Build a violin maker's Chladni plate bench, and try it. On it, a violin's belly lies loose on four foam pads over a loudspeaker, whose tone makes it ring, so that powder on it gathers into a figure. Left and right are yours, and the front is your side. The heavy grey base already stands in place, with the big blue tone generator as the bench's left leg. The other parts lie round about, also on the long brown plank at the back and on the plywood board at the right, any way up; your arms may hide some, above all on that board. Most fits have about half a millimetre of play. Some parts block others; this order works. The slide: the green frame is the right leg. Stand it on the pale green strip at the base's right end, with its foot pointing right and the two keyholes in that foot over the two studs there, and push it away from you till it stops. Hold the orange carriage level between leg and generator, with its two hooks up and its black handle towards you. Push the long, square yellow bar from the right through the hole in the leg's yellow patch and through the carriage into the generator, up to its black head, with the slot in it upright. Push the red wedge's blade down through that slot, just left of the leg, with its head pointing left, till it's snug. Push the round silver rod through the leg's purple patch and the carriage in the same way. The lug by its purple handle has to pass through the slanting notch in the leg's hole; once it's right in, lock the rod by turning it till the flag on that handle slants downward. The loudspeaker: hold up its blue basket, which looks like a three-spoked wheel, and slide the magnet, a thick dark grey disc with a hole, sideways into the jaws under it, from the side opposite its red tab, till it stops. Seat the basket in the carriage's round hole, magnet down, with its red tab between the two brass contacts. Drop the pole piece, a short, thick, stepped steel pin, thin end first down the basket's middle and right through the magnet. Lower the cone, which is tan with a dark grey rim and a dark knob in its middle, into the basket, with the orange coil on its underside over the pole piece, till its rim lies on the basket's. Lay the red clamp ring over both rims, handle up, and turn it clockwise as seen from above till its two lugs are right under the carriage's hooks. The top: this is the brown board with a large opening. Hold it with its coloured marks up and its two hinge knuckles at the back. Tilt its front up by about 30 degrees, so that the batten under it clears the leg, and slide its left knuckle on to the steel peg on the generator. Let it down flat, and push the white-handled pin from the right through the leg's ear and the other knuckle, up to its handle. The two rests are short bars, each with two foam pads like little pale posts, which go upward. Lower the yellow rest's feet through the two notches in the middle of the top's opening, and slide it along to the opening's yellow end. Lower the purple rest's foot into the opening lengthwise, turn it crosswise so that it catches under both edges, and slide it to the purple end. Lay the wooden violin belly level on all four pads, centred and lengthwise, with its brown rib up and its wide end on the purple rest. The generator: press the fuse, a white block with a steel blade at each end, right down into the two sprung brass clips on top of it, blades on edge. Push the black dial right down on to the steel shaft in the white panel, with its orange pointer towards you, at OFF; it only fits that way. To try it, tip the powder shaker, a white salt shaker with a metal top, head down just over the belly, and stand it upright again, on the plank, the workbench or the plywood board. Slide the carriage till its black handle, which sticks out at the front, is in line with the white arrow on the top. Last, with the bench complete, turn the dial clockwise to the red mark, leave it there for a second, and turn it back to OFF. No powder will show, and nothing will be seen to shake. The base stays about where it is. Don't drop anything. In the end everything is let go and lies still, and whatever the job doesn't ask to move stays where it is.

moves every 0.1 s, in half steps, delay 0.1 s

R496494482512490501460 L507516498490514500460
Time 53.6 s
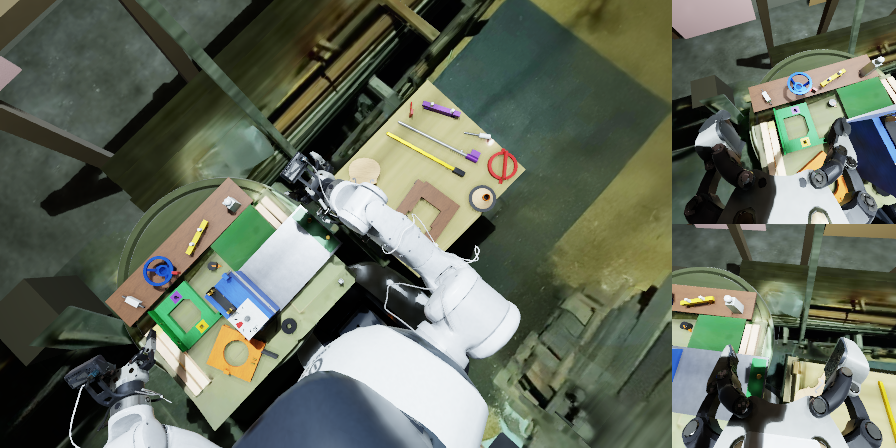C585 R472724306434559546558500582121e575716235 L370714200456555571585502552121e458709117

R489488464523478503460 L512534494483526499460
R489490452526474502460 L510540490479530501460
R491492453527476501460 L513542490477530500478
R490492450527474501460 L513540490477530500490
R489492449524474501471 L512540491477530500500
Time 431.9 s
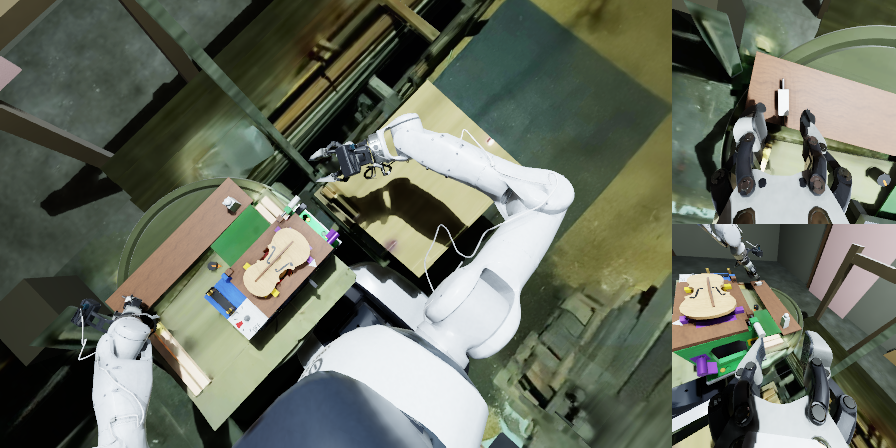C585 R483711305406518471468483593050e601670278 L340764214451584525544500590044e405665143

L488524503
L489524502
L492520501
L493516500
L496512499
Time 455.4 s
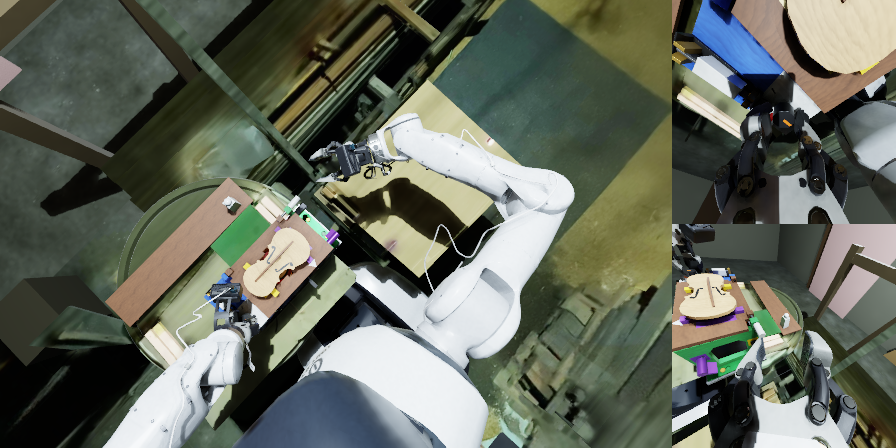C585 R483711305406518471468483593050e600670278 L439730209498599516600501506029e409612152

hold
hold
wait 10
R475508516491510498518 L500504500500500500514
R452514534485520496518 L500504500500500500514
R462508524488514499511 L500504500500500500511
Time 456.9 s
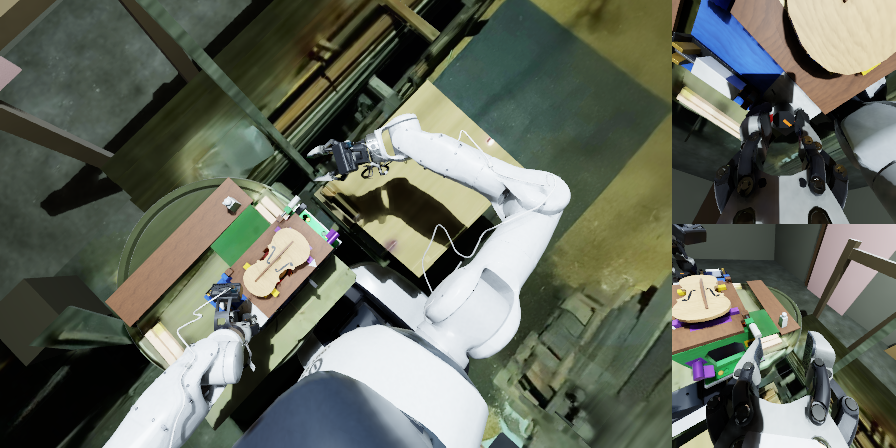C585 R478713308404519477475489596066e599673278 L439730209498599516600501506039e409612152

R461506525490514500500
R448514536485520496500
R460508523488514499500e476520505
R461506525488514499500e475518506 L500480497
R451514535485522496500 L500460493
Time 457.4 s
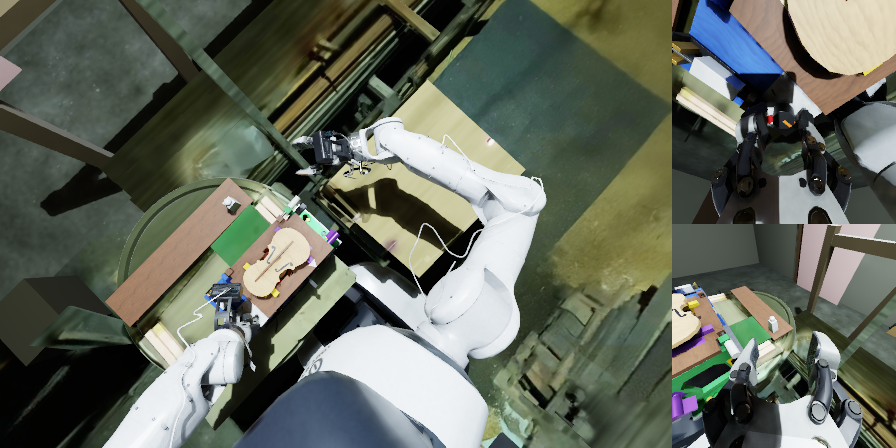C585 R469715315403519489488499599067e592682278 L438729209498599516600501506040e409612151

R461508521488514499500 L501466496
R461508521488512499500 L500466493
R449516537485520496500 L502460484
R460508523488514499500 L501470488
R484500505454512500500 L500478477
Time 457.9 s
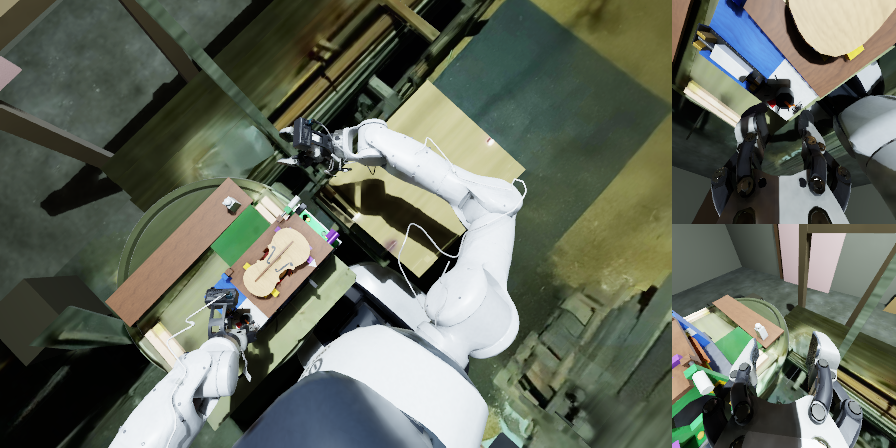C585 R458718322402521501503511599067e585689278 L438721207498599516600502506040e410607144

R498500503419518501500 L497478460
R499500502409520501500 L499486472e497500460
R502502501406520501500 L500494490e497506485
R501502498406520501500
R501502498406520501500e490530477
